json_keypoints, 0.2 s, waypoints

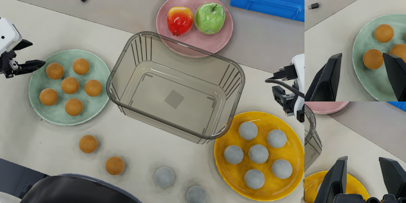R 390 -203 138, 64 30 -71, 52 -85 10, 39. L 312 311 98, 67 -37 -64, -55 -83 -10, 49. Camera 68 -43 695, 35 12 -93, 33 -94 0
{"right": {"points": [313.7, -239.1, 223.3, 374.8, -177.9, 135.2, 405.2, -227.5, 141.1]}, "left": {"points": [231.5, 355.7, 175.3, 292.9, 282.3, 95.0, 331.1, 339.8, 101.6]}}

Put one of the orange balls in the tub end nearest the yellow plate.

{"right": {"points": [315.1, -218.9, 246.5, 362.4, -152.3, 154.0, 397.4, -199.0, 156.6]}, "left": {"points": [238.1, 343.9, 200.7, 288.2, 263.4, 119.5, 333.4, 315.1, 125.4]}}
